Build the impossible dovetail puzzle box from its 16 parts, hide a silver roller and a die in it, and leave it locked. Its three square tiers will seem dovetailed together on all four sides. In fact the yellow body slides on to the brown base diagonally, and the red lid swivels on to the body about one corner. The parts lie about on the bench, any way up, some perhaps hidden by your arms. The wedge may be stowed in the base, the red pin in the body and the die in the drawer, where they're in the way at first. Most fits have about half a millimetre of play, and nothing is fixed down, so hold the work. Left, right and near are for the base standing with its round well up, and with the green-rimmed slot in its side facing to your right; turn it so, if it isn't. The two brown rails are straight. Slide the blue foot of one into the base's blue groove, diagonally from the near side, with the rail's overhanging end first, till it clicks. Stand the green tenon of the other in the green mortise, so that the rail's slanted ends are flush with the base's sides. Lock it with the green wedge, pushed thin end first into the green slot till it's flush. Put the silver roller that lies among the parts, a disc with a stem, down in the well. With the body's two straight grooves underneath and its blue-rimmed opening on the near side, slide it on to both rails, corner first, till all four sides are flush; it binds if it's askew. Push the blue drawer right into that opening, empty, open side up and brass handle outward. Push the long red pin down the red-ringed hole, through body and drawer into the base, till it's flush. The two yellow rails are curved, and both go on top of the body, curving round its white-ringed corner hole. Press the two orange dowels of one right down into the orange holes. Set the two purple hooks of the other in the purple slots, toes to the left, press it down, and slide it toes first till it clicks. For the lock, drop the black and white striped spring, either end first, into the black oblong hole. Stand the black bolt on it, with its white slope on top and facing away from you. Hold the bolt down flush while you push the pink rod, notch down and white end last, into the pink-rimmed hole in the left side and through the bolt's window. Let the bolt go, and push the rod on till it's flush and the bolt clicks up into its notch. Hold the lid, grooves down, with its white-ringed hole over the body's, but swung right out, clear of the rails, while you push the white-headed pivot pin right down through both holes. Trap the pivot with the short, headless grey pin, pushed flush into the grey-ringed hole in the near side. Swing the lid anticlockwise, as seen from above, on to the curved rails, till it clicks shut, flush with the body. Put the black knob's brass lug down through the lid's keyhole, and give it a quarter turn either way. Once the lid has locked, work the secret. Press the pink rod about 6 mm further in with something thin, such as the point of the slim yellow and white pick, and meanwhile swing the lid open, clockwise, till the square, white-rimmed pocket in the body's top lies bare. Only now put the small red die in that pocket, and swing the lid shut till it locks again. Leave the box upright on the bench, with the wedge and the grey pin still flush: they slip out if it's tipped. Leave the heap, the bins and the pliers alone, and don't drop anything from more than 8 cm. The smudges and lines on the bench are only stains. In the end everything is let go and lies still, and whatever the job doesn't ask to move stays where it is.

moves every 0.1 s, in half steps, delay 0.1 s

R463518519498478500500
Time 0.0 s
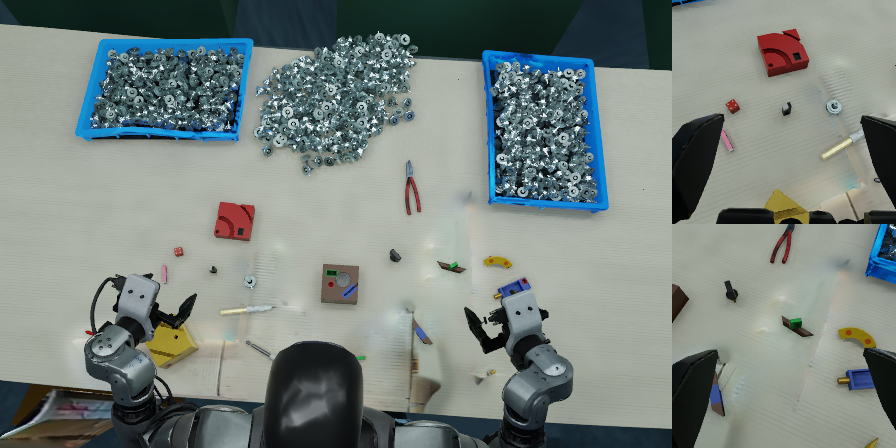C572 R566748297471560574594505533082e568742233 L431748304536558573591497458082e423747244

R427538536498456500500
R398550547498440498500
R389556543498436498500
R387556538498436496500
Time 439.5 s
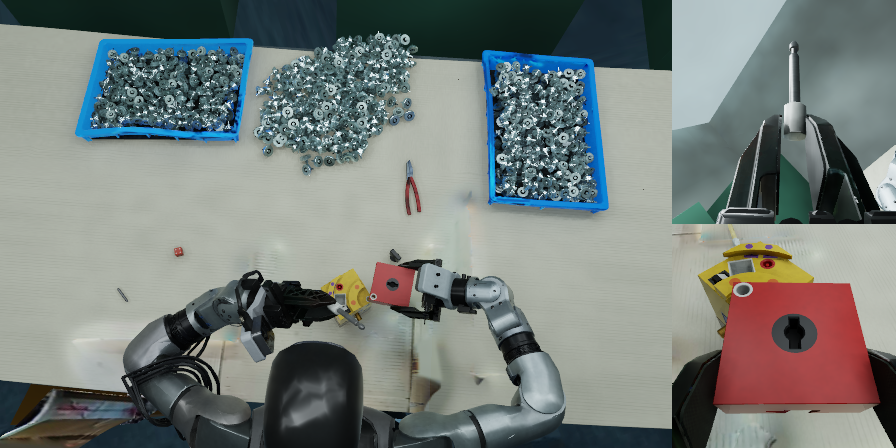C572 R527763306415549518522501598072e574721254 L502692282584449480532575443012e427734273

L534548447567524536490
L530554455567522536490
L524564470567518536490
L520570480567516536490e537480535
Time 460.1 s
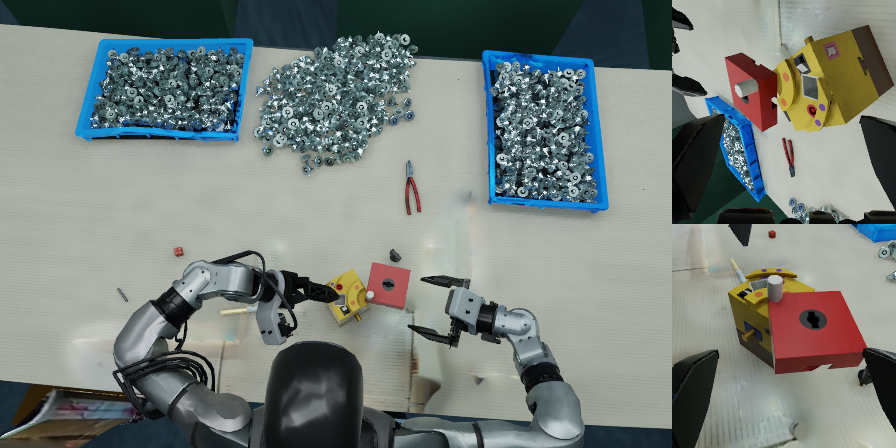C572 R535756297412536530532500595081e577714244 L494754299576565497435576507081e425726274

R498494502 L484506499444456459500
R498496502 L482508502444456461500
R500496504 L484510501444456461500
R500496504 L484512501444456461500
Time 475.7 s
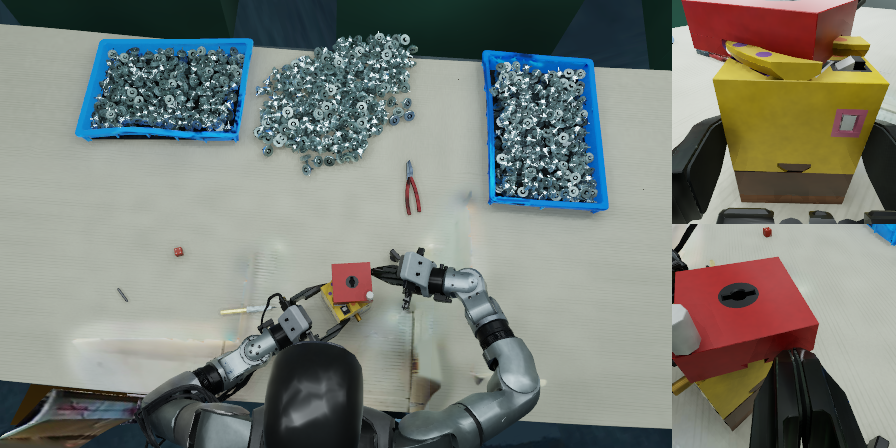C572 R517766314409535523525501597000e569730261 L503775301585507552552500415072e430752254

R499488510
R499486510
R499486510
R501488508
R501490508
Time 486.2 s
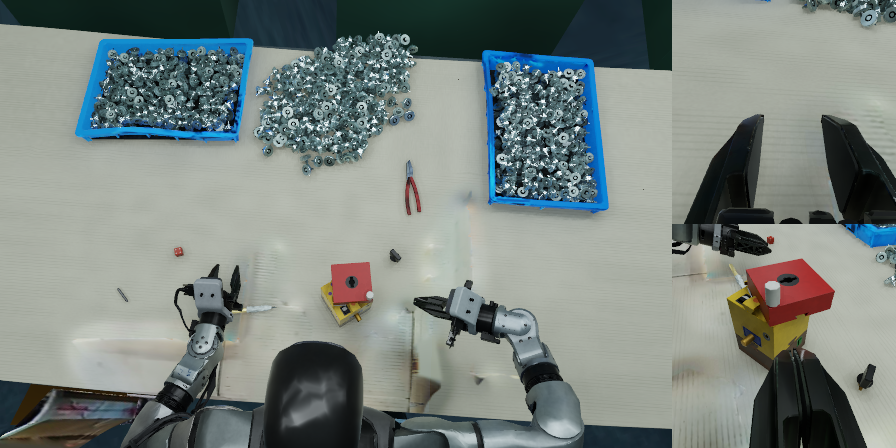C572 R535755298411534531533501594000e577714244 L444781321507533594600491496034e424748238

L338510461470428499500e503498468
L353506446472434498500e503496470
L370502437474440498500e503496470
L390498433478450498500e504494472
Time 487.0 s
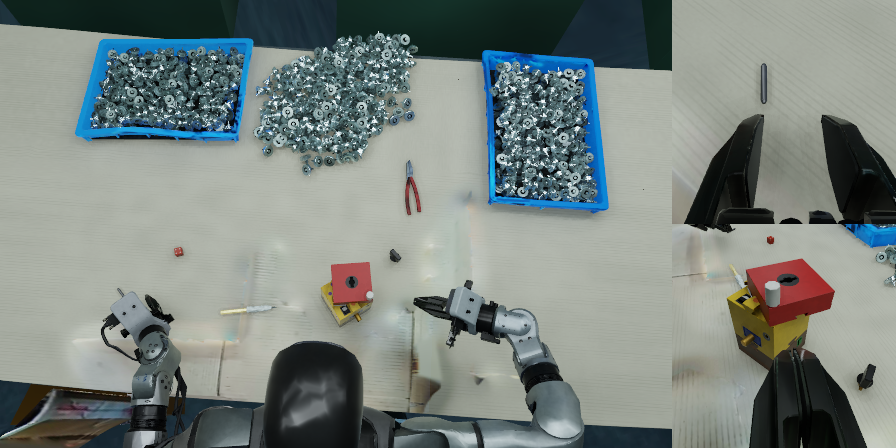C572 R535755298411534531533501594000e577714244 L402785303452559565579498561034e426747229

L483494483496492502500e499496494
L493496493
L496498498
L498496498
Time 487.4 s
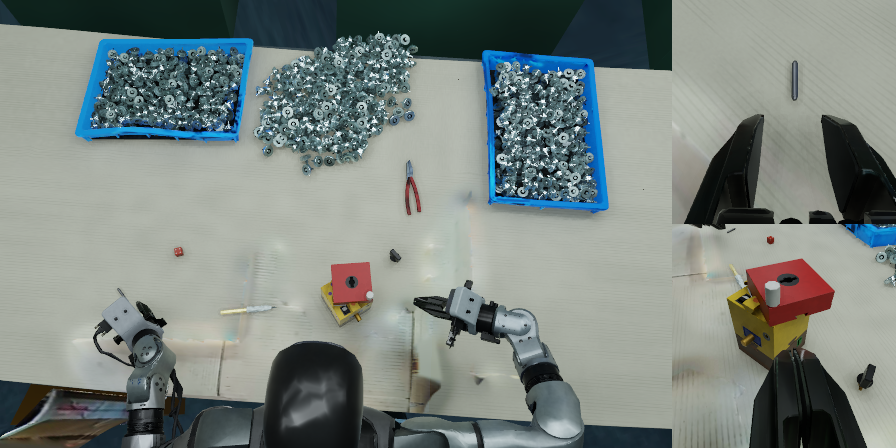C572 R535755298411534531533501594000e577714244 L400784300448561561576500565034e426747228

hold
hold
hold
hold
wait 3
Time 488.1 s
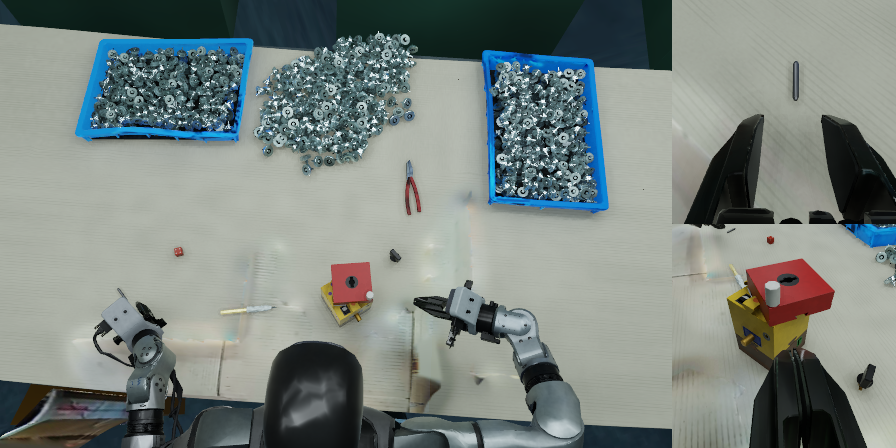C572 R535755298411534531533501594000e577714244 L400784300448560560576500565034e426747228

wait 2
L493510513500502500490
L488516521500502500490
L484520521498502498494
L485518515
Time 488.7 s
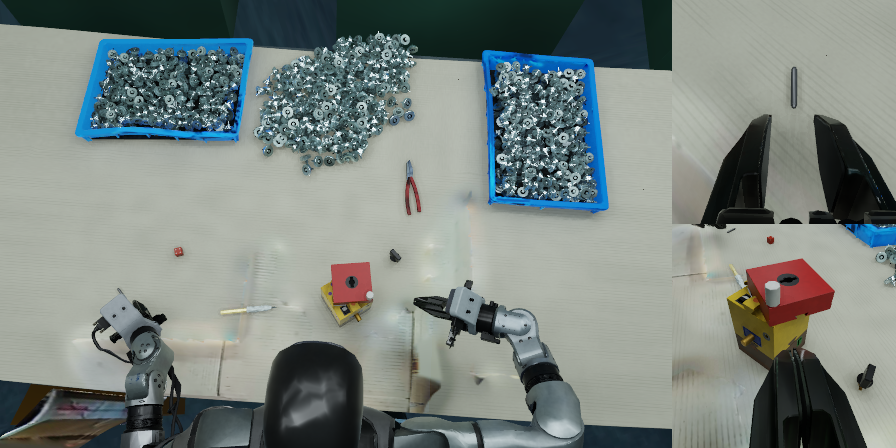C572 R535755298411534531533501594000e577714244 L398785302449561561576500565024e426747229

L487516511
L491516511
L493512509
L493510509
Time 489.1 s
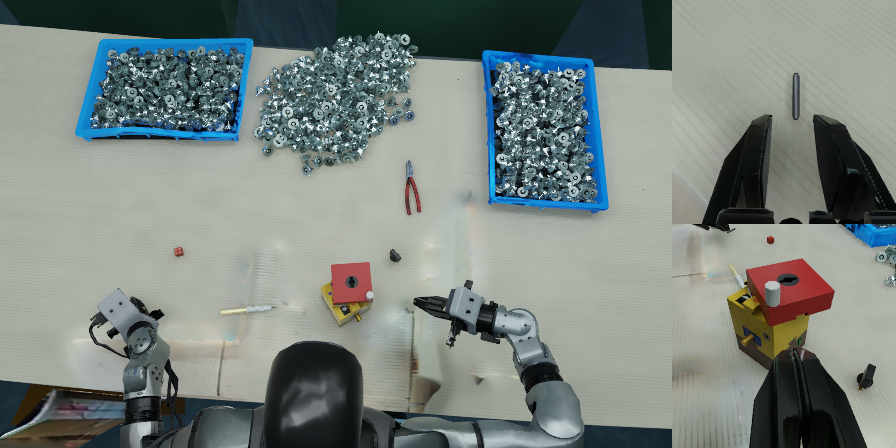C572 R535755298411534531533501594000e577714244 L396787304449562560576500564024e425748232

L493510509
L493508509
L493508509
L495504506
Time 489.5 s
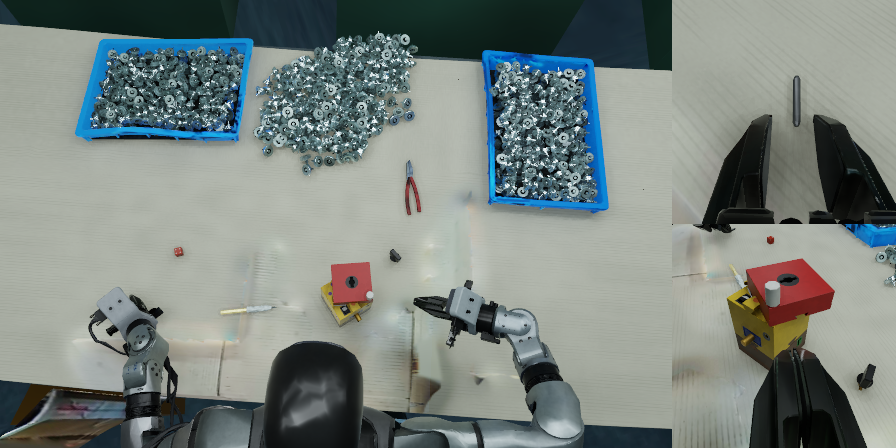C572 R535755298411534531533501594000e577714244 L395789305449562560576500565024e425748234

L496502504
hold
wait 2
L501500506500500504500
L501500510
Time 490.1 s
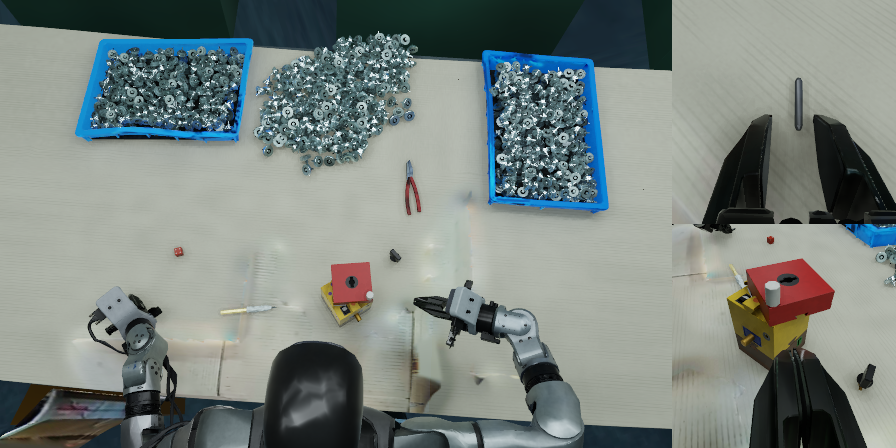C572 R535755298411534531533501594000e577714244 L395789306449562560576500564024e425748235

L501500508500500504476
L500502502500500502476
L500500498500500500489
hold
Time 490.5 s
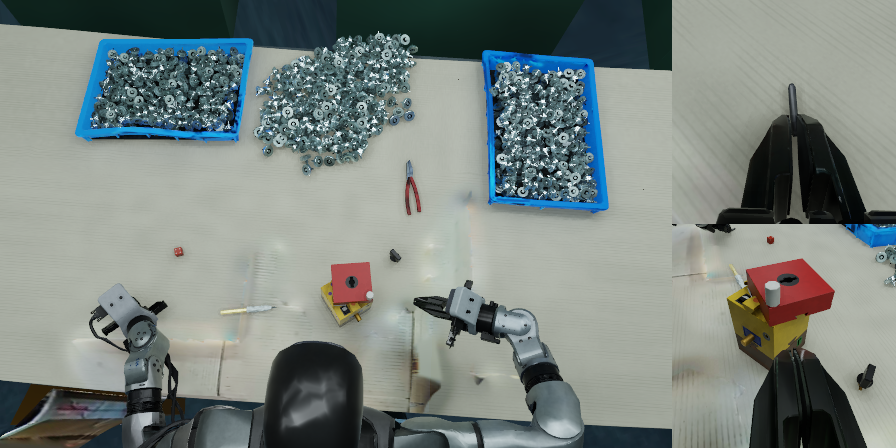C572 R535755298411534531533501594000e577714244 L395789307448560561577502564004e426749236

hold
hold
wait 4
R474514480501488494534 L502478500
R448530460505478490534 L504456500
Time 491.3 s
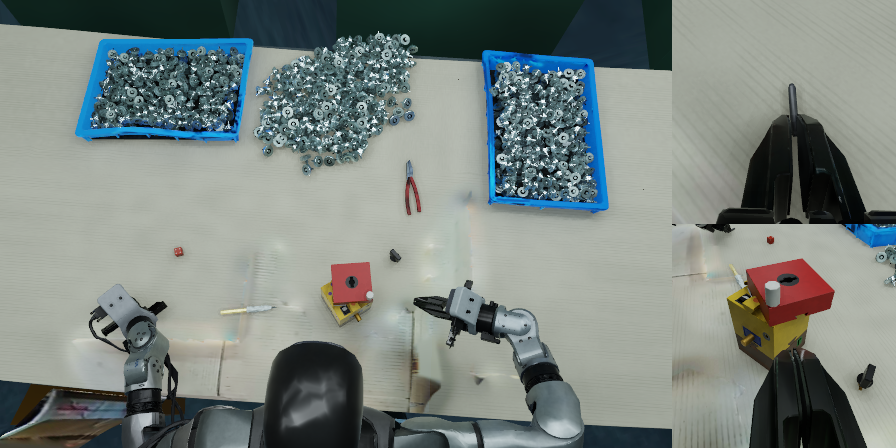C572 R535755298411534531533500595004e577715244 L395789307448561561577501564004e425748235

R427542442507468487525 L532450493504520500497
R421544438507466487506 L559458489506538499497
R419544439507464487500 L593470482510558499497
R421546438507466487500 L613474484514570499497
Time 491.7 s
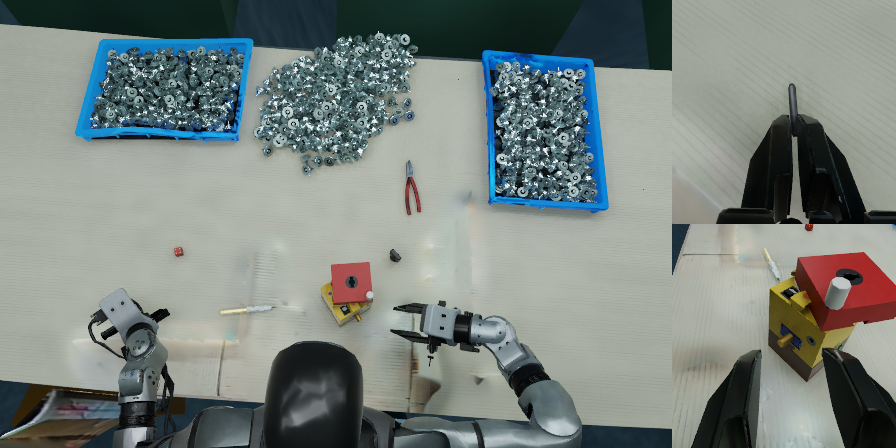C572 R524761289410540517517495598033e577717245 L401783304457561567585501553004e424744229

R420546436507466487500 L621478482516576501497
R422546434507466485500 L625480479516578499497
R448530456503476490500 L626484475514580499497
R474516476500488496500 L626486471514580499497
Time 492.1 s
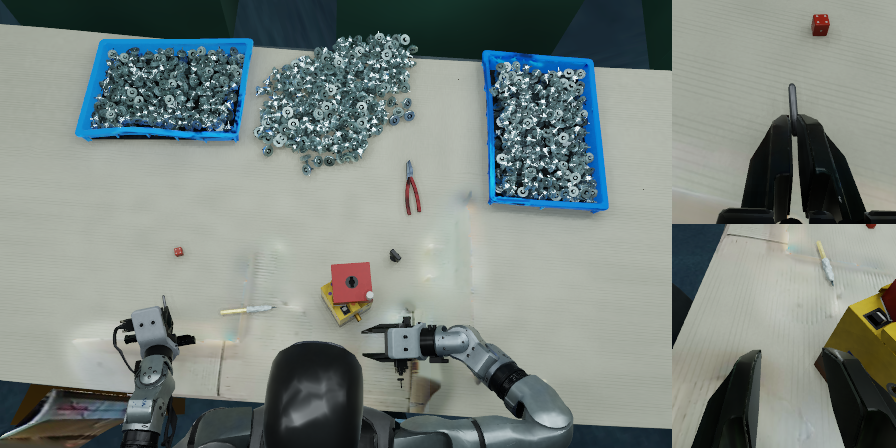C572 R511769280411546502497490599033e576721247 L421780299492556583599498512004e424737219

R491506491 L628488469514578499497
R491500493 L628490467514578499497
R494500495 L627492463512578499497
R494500495 L627494459510580499497
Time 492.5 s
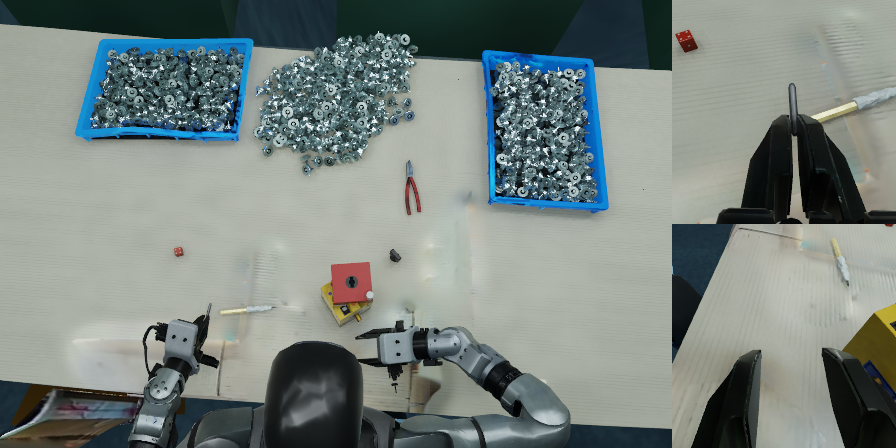C572 R510770278412548500495490599033e576723247 L442778295531549582594498466004e424734216

R494500495 L627496457510578499497
R494500495 L627494457510578497497
R494500495 L625494455510578497497
R494500495 L624496451508578497497
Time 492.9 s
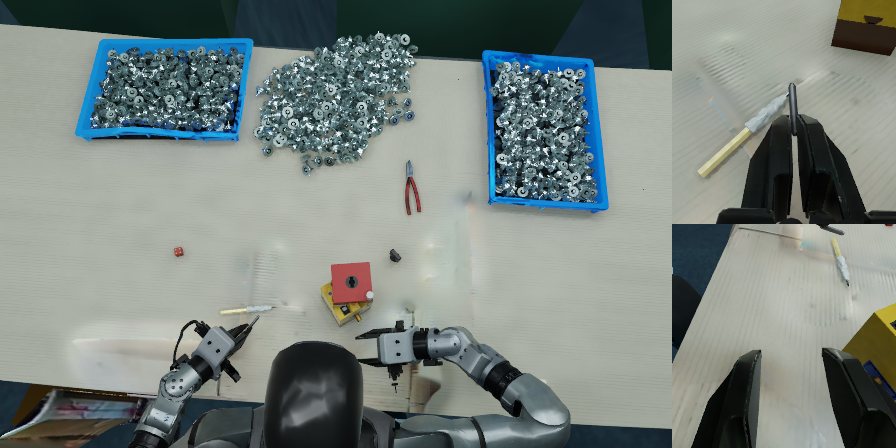C572 R510770278412548500495490599033e576723247 L463776289565543562568503427004e422735221

R494498495 L622498450508578497497
R496498494 L622500448506578499497
R496498496 L606504449502568500497
R496498496 L592506450500558502497
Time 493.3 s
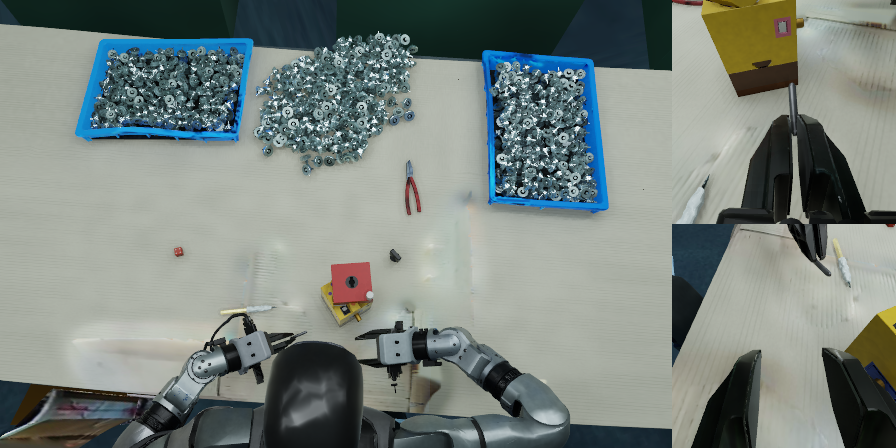C572 R510770278412547500494490599033e576723247 L484774284587539530528510405004e420740232

R498500496 L565508458498542500497
R498498496 L547506468498530500497
R498498498 L528506478496518500497
R496498498 L519506484496512500497
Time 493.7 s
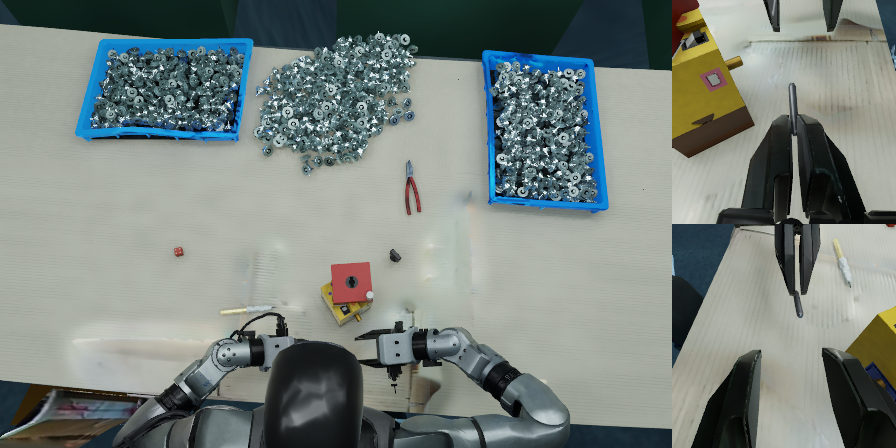C572 R510770278412547500494490599033e576723247 L495774279591539509504513401004e422745240

R498498498 L511504489496508500497
R498498498 L507502491
R498498496 L503502494
R498498496 L503502494
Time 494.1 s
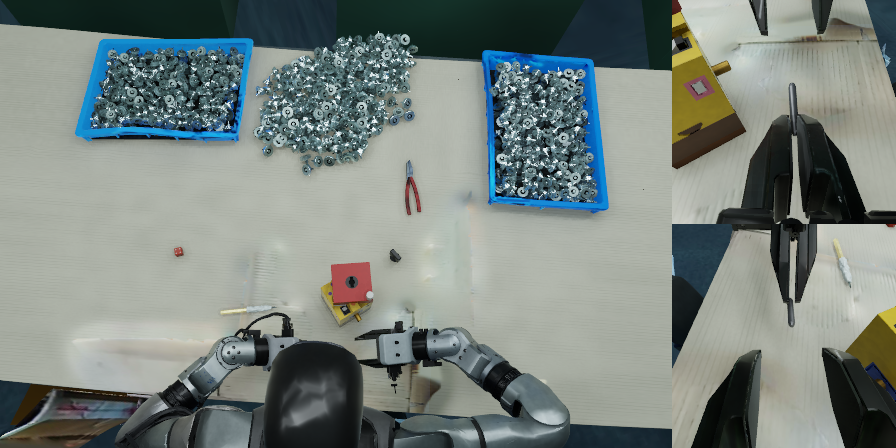C572 R510770278412547500494490599033e576723247 L496774278591540505500512401004e423746242

R498498498 L504500496
R498498498 L504500496
R498498498 L504500496
R498498496 L504500496
R498500496 L504500496
R498498498 L504500496
R498498498 L504500498
hold
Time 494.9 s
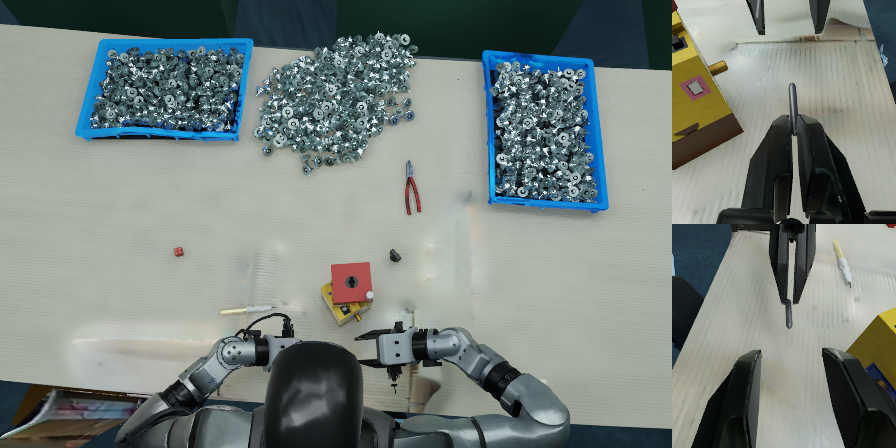C572 R509770278412547500494490599033e576723247 L496774278591540504500511401004e423746242

hold
hold
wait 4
R484508499506500498486
R474516500508500497486
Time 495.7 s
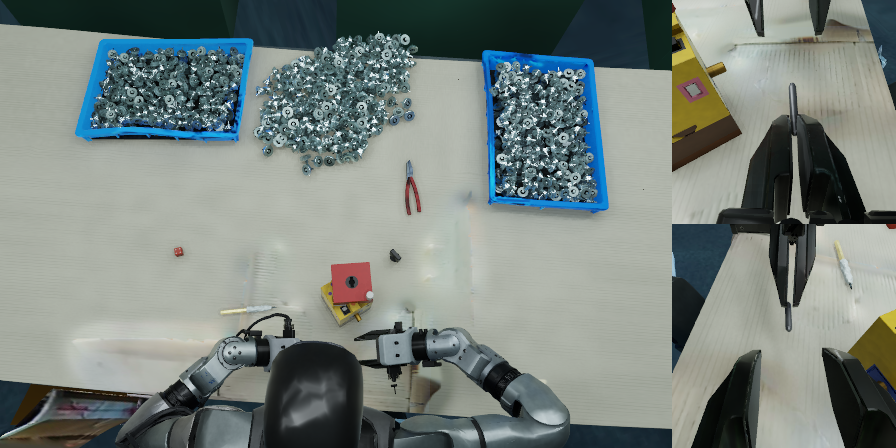C572 R509770278412547500494489599028e575724248 L497774277592540504499511401004e423746242

R470520501510500497491
R476518500506502498500
R480514500
R482512502
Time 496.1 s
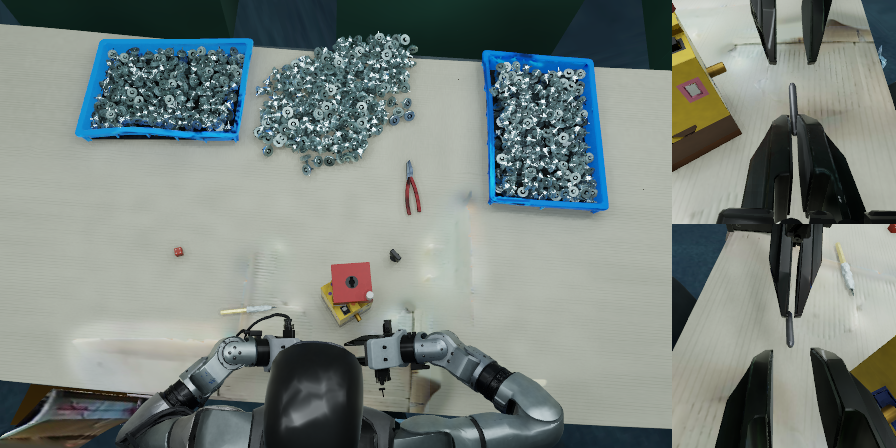C572 R504772277412548502494486599020e575726249 L497774277592540504499511401004e423746242

R488510501
R488508501
R488508501
R486508501
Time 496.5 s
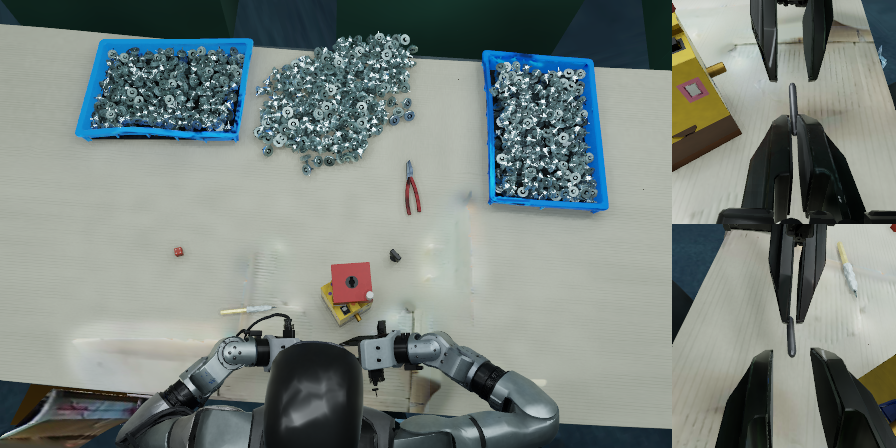C572 R502774278412548502494485599020e574729249 L497774277592540504499511401004e423746242

R488508499
R492506501
R496502500
hold
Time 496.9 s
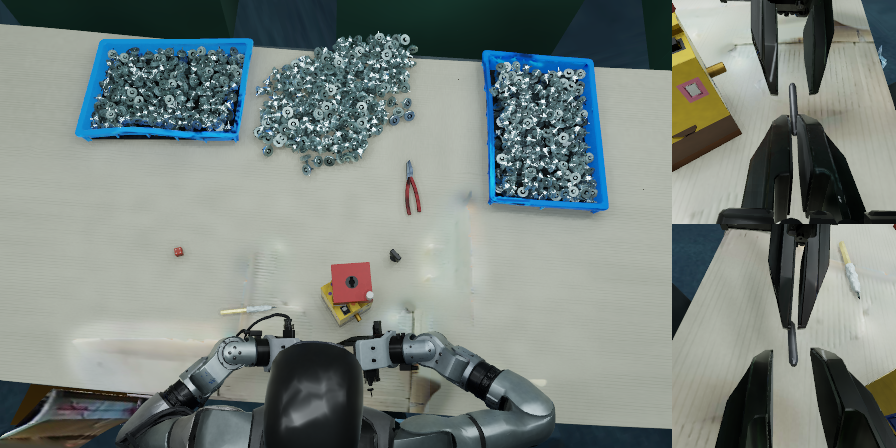C572 R500775278412548502494485599020e573730250 L497774277592540504499511401004e423746242

hold
hold
R498500500502500500481
R500500500502500500481
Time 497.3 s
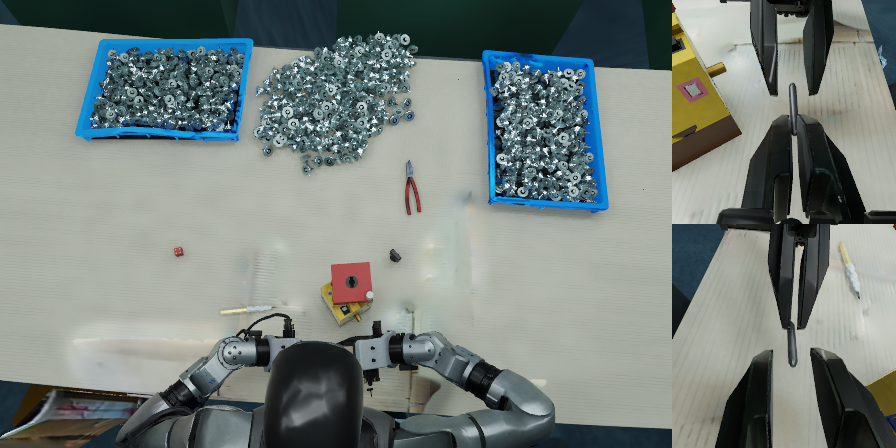C572 R500775278412548502494485599014e573730250 L497774277592540504499511401004e423746242

R500502500502500500492
hold
hold
hold
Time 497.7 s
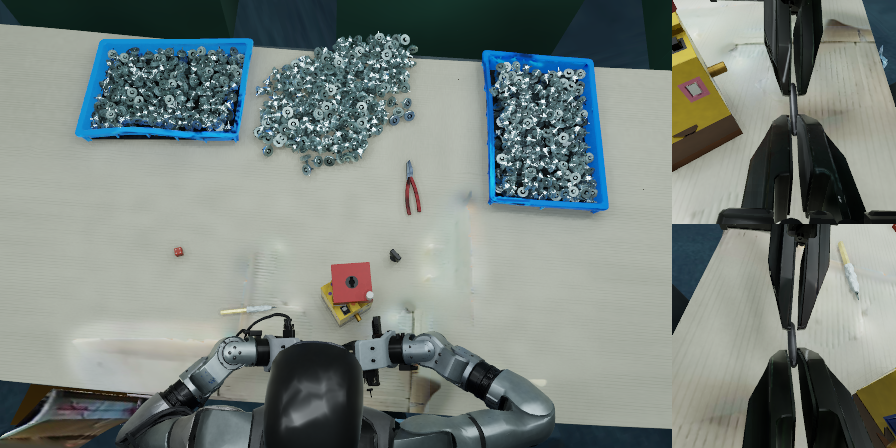C572 R500775278412548502494485599004e573730250 L497774277592540504500511401004e423746242

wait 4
L500500500500500500514
L500500500500500498514
L500500500502500498510
hold
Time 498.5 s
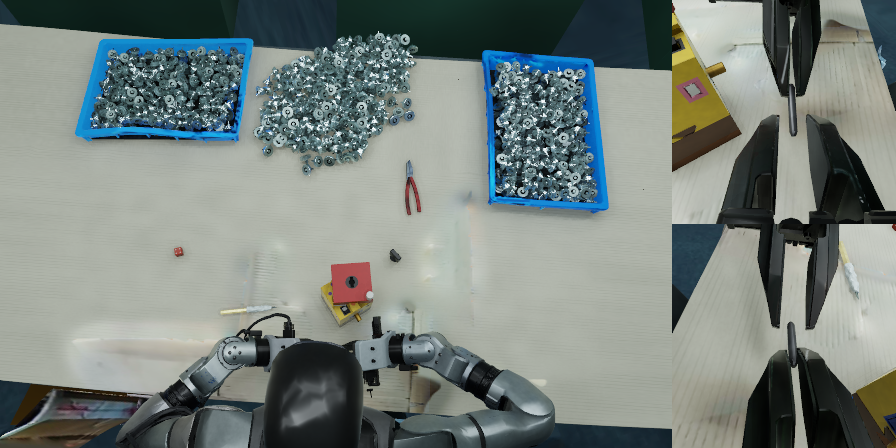C572 R500775278412548503494484599004e573730250 L497774277592540504499511401016e423746242

hold
hold
L484496499
L472490500
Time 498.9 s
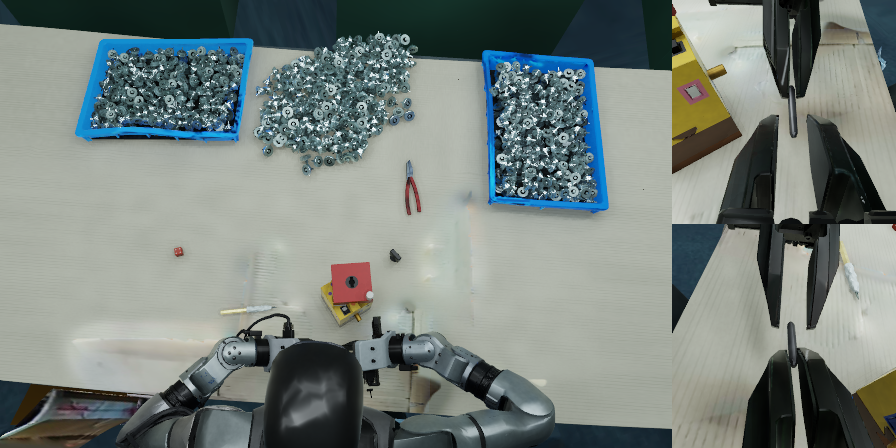C572 R500775278412548503494484599004e573730250 L496774277592539504499511401016e423746242

L466484503
L480484504
L484486503
L486488503
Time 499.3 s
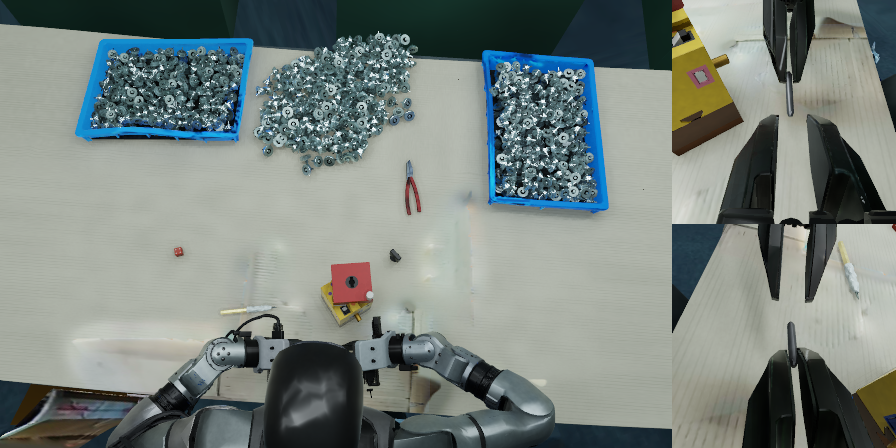C572 R500775278412548503494484599004e573730250 L492773277592539504499511401016e421743240

L484490503
L486490503
L486490503
L484492503
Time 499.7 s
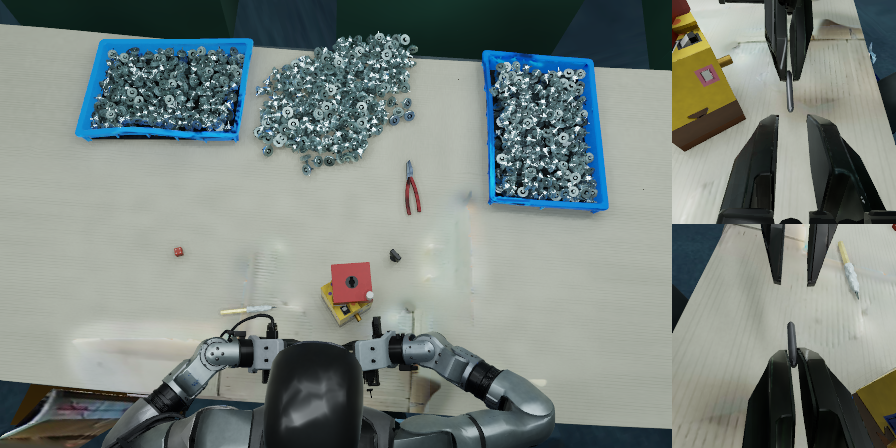C572 R500775278412548503494484599004e573730250 L489771277592539504499511401016e419741239

L484492503
L488494503
L492496505
L496498504
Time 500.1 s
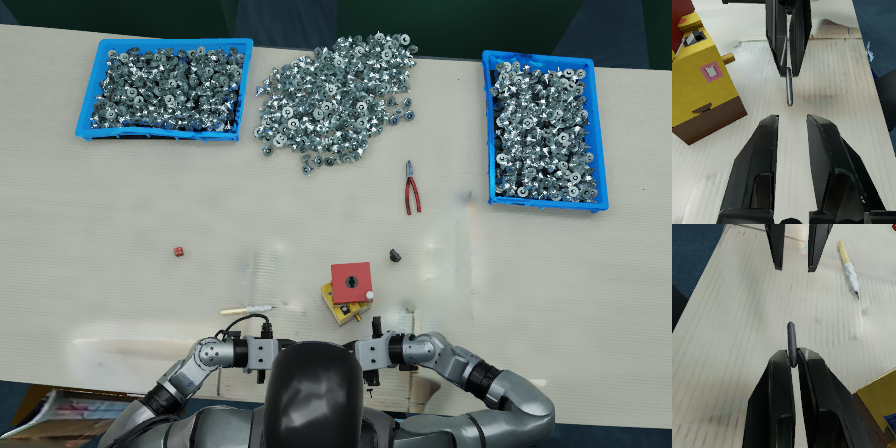C572 R500775278412548503494484599004e573730250 L488770277592539504499511401016e419739239

L496500502
hold
hold
hold
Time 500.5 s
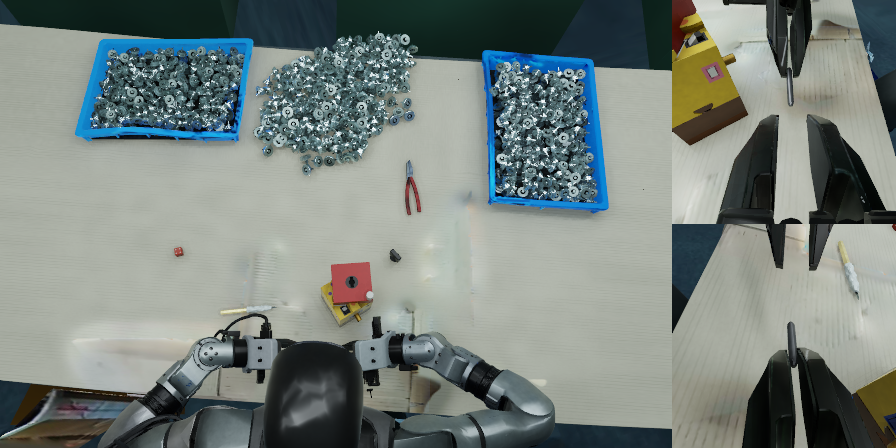C572 R500775278412548503494484599004e573730250 L488770277592539504499511401016e419739239

hold
hold
hold
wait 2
R531472505499514512497 L510488525499478488540
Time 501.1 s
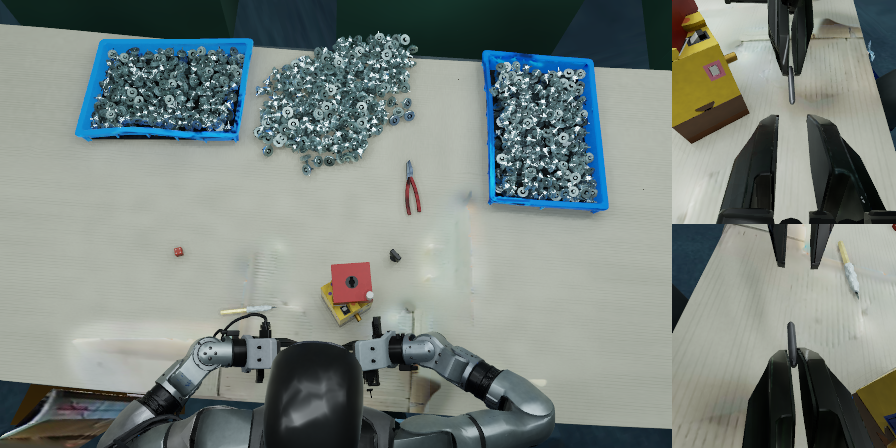C572 R500775278412548503494484599004e573729249 L487770277592539504500511401016e419739238

R563448511498528522497 L518476553498458474540
R572432526499550534497 L526484570497444462540
R562432541501560538497 L526500572499444462532
R552450550501568536497 L526532570499444462520
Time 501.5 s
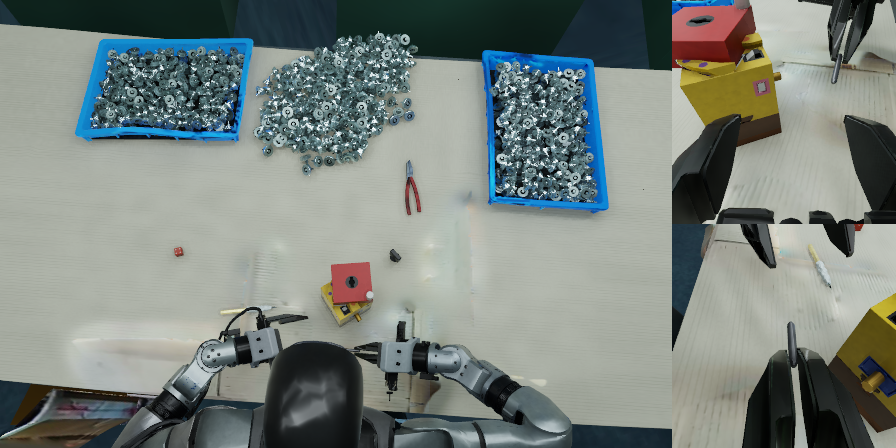C572 R510769278410539518515488598004e576723243 L490767286593524527525508404067e423745236

R553466556501572530497 L526554566499446466507
R549492552498576522497 L517544539498468480500
R548510546495578516497 L509526511499488494500
R529528534495568510497 L504506496
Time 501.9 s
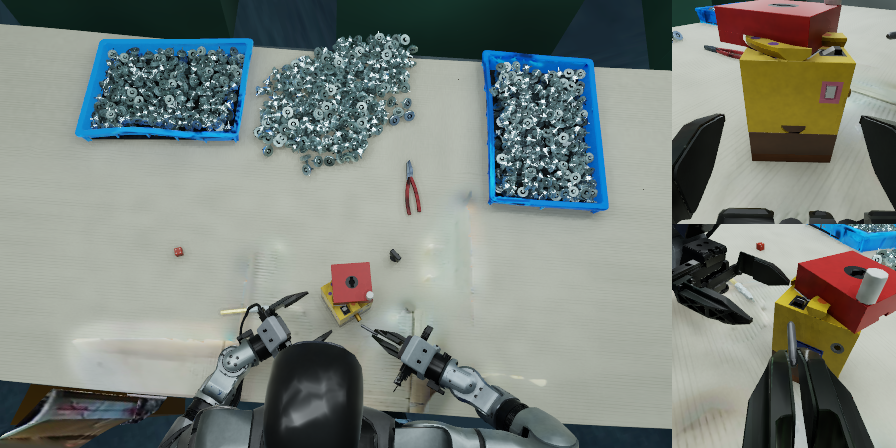C572 R518765286421525556556495582004e577722237 L493774296585508552552500415081e434756233

R510538523496558504497 L508500495
R499540510496540498497 L508498495
R498532504496528496497 L508498495
R502522500496514496497 L508500495
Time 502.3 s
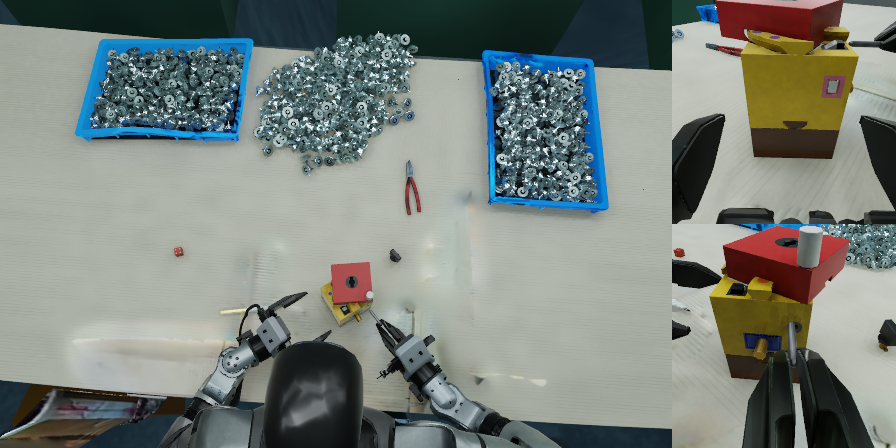C572 R520771291443523579581500559004e575729233 L493774296585508552553500415081e434755233

R500516498496508498497 L508500495
R500510496 L508498495
R499508494 L508498495
R499504494 L508498495
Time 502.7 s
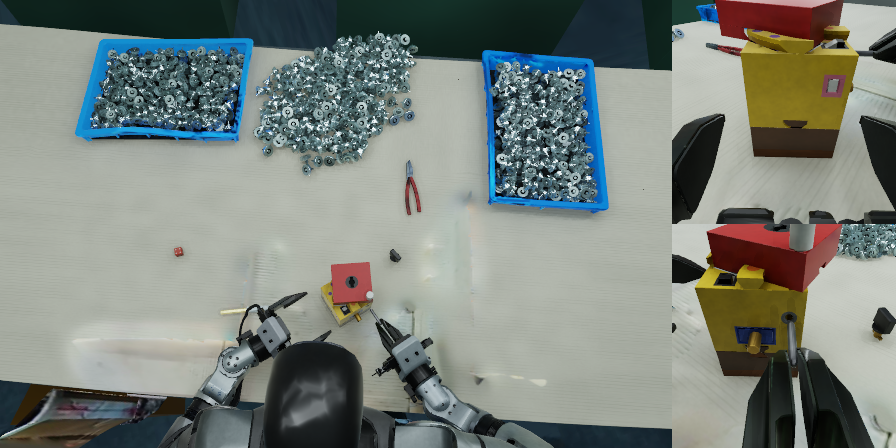C572 R521773292447525581584500555004e574732233 L493774296585508553553500415081e434755233

R499504494 L508498495
R499504494 L508498495
R499504494 L508498495
R499504494 L506498498
R499504494 L504498498
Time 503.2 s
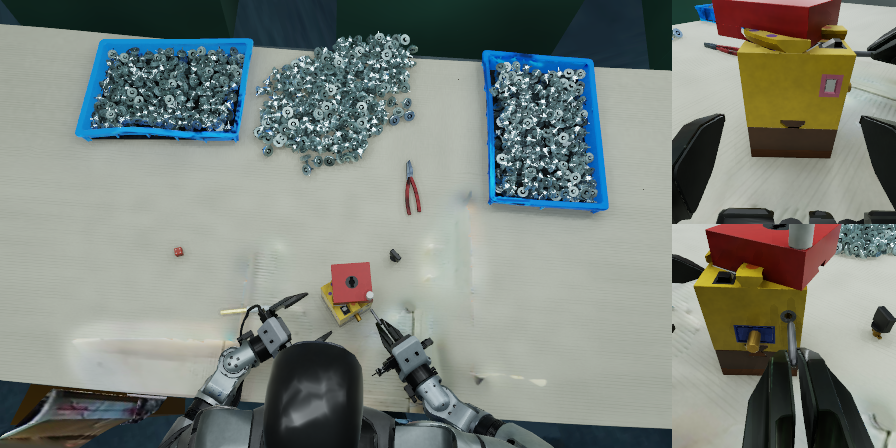C572 R521773292447525581584500554004e574732233 L494774296585508552552500415081e434756233

R499504494
R499504494
R500502496
hold
hold
